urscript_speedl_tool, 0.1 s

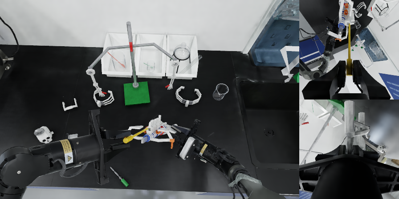R 92 726 251, -77 19 61, -42 56 -71, 8. L -60 462 136, 78 50 37, -13 -46 88, 11. Camera 839, 0 88 47, 100 0 0

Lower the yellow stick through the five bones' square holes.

speedl(in_tool([0.000, 0.000, 0.000, 0.00, 0.00, 0.00]), a=5) # right
rq_move(255) # right
speedl(in_tool([0.013, 0.000, 0.016, 0.00, 0.00, 0.00]), a=5) # left
rq_move(255) # left
